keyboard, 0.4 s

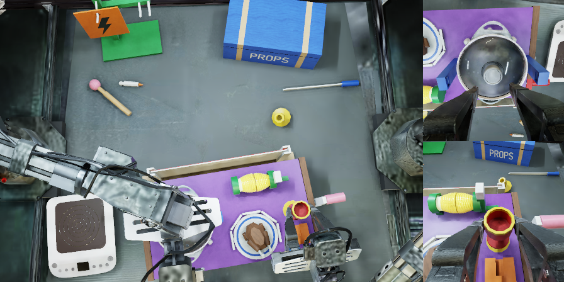R 163 756 24, -14 44 89, 99 0 16, 34. L -63 715 5, 2 99 -12, -99 0 -16, 39. Camera 949, -1 98 21, 100 1 0

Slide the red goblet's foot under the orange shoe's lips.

R> a1 f11 s1 x34
